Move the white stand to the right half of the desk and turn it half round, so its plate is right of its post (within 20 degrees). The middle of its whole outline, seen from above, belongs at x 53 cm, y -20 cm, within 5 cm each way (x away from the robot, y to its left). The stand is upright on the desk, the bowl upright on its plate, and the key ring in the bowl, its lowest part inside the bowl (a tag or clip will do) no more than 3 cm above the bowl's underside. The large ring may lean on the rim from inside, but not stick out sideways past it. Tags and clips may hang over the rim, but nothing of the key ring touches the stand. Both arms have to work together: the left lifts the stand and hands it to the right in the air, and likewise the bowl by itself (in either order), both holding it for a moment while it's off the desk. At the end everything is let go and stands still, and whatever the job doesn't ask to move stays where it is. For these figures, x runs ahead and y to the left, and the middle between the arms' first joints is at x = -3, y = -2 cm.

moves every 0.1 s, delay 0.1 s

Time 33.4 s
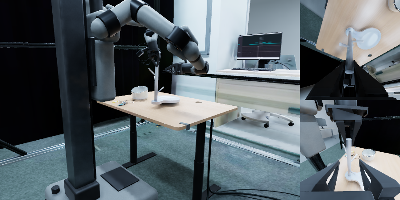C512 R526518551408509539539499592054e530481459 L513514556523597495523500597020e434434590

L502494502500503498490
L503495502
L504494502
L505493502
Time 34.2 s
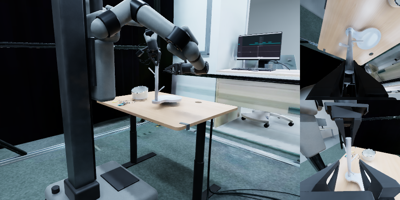C512 R526518551408509539539499592054e530481460 L513513557524597494525500597020e434435590

hold
hold
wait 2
R497501501500499501500
R494501503
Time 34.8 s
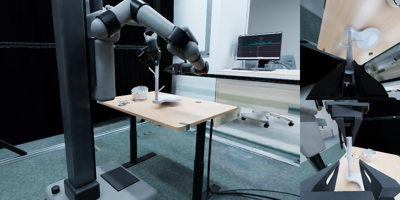C512 R526518551408509538538499592054e530481460 L513512557525597494525500597020e433435590

R487502505
R481503508
R477502510
R479502509
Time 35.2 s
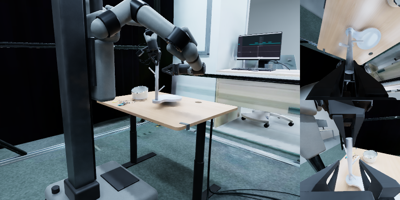C512 R520519554408508537538500593054e529482460 L513512557525597494525500597020e433435590

R482501508
R489501505
R491501504
R490501504
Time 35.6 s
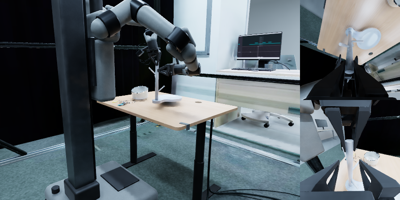C512 R515519556408508538538500593054e529482460 L513512557525597494525500597020e433435590

R489501504
R492500504
R493500504
R493500503
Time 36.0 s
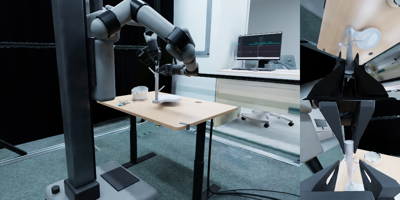C512 R512520557408508538538500593054e529482460 L513512557525597494525500597020e433435590

R494500503
R493500503
R493500503
R495500502500500500460
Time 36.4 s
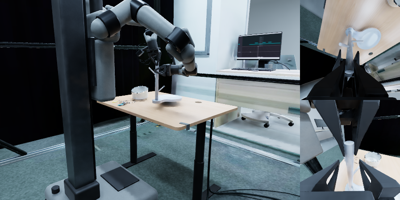C512 R510520558408508537538500593054e529482460 L513512557525597494525500597020e433435590

R498500502500501500460
R498499502500500500460
R498499501501500500480
R498499501501500500480
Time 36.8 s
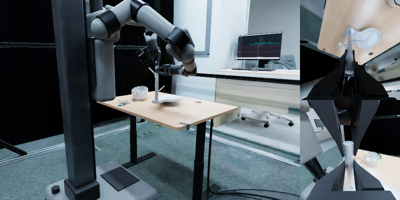C512 R510520558408508538538501592020e529482460 L513512557525597494525500597020e433435590

R498499501501500500480
R498498501
R499499501
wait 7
L500497499500500500516
L499494500500500500516
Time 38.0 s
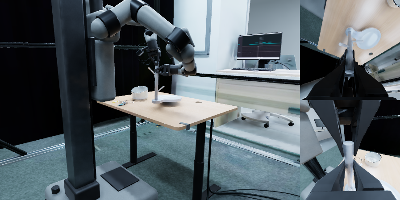C512 R510520558408508538538501592020e529483460 L513512557524597494526500597020e433434590

L497484500500499500515
L491480501
R505497503500503499490 L487479503497497503500
R508497505500506499490 L485481506496494503500
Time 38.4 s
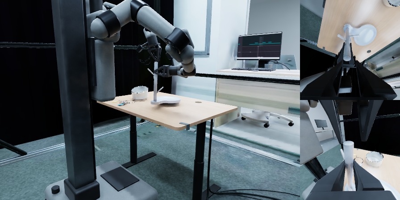C512 R509522558408508538539502592020e529483459 L513503558527596495524498597034e430430589

R512498507500512499490 L484490509494489504500
R516499508500516499490 L484496512494485505500
R520501508500519500490 L485503515493483505500
R520501509501520501490 L485506517493482505500
